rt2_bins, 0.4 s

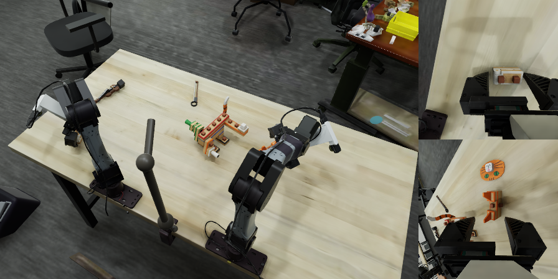R 397 -231 113, 53 36 -77, -40 -70 -59, 77. L 135 547 17, -9 24 -97, 93 37 0, 89. Camera -382 -345 1064, 56 29 -78, 47 -88 0

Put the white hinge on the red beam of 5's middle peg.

0 128 128 128 128 128 128 43 128 128 128 128 128 128 121
